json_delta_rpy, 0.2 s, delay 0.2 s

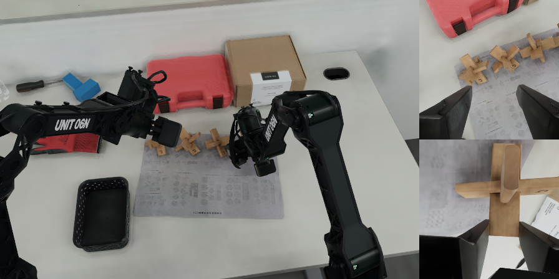R 449 -229 66, 62 -20 -76, 78 24 57, 28. L 404 68 232, 51 -25 -82, -44 -90 0, 41. Camera -136 -28 949, 56 -5 -83, -9 -100 0

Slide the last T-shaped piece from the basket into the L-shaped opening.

{"right": {"position": {"x": 0.3, "y": -0.8, "z": -0.6}, "rotation": {"roll": -0.1, "pitch": 0.1, "yaw": -0.1}, "grip": 0.54}, "left": {"grip": 0.52}}
